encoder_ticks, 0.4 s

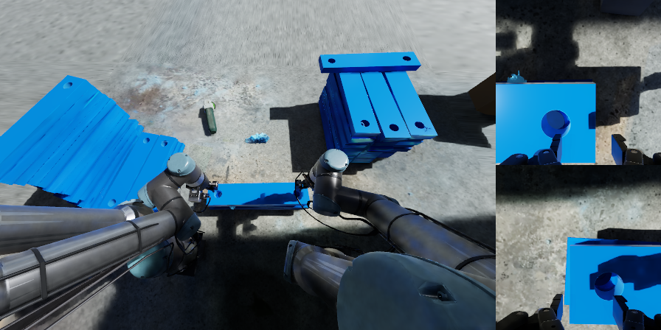R joints 80 -91 149 -148 -90 -16, 320 -226 199, 0 0 -100, -11 99 0, 56. L joints 49 -100 156 -146 -90 -47, 271 243 198, 0 -1 -100, -10 99 -1, 55. Camera 84 -10 968, 40 9 -91, 10 -99 -5
2962,1018,3739,364,1023,1870,56,2607,911,3824,384,1020,1516,55

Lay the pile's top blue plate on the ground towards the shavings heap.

2951,1088,3770,263,1022,1859,56,2587,1000,3859,260,1020,1496,56
